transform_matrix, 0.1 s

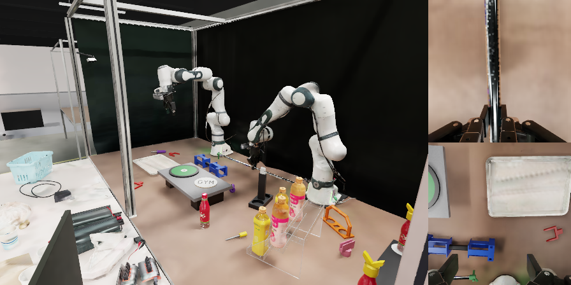R 502 -445 448, -15 -4 -99, 4 -100 3, 87. L 95 53 83, -1 0 -100, -100 -6 1, 18. Camera 1284 1222 755, -56 -78 -28, -82 58 0
right matrix: 0.987 0.044 -0.152 0.502 0.039 -0.998 -0.039 -0.445 -0.153 0.032 -0.988 0.448; gripper: 0.087
left matrix: 0.064 -0.998 -0.008 0.095 -0.998 -0.064 -0.003 0.053 0.002 0.009 -1.000 0.083; gripper: 0.018

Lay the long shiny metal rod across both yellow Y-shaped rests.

left matrix: 0.064 -0.998 -0.008 0.095 -0.998 -0.064 -0.002 0.052 0.002 0.008 -1.000 0.086; gripper: 0.000
